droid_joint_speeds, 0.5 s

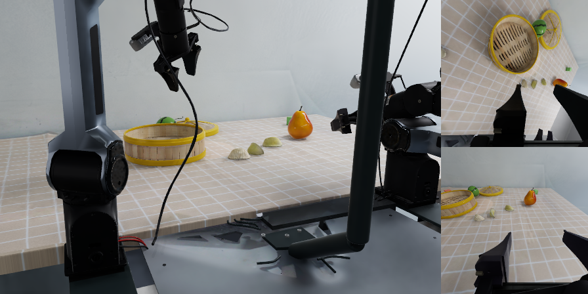R joints -1 1 2 -5 24 2, 171 -311 112, 92 -6 -39, -5 -100 5, 100. L joints -36 92 -86 3 56 -73, 344 54 215, 42 -27 -87, 48 -75 46, 64. Camera -547 330 293, 89 -37 -25, -39 -92 0

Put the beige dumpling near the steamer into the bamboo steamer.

[0.00, 0.00, 0.00, 0.00, 0.00, 0.00, 0.00, -0.32, 0.82, -0.78, 0.00, 0.29, -0.55, 0.36]
